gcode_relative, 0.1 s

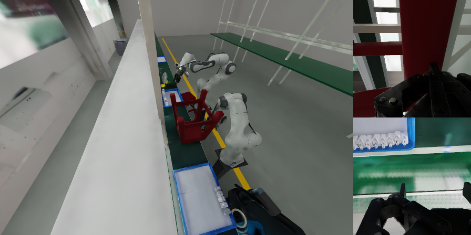R 346 -441 388, 47 2 -88, 1 100 3, 88. L 125 33 22, 96 29 0, 1 -1 -100, 0. Camera 562 686 1021, -14 -67 -73, -98 21 0

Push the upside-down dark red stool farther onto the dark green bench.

T2 G91 G1 X6.2 Y0.4 Z4.2 A-0.2 B0.0 C0.0 S0.0
